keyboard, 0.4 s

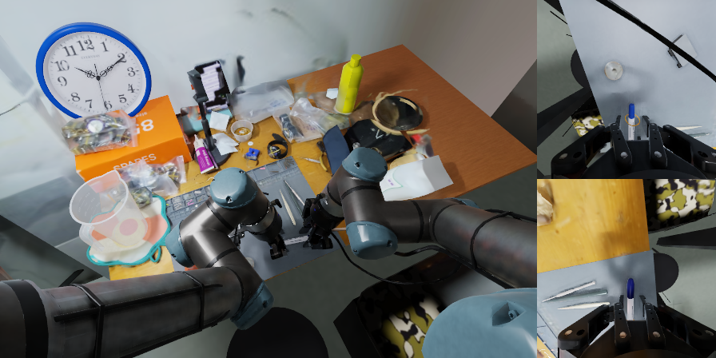R 80 747 317, -29 95 -6, 20 0 -98, 34. L 16 742 305, 30 95 6, -20 0 98, 46. Camera 769, -2 83 56, 100 2 0

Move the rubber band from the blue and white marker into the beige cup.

L> f3 x1
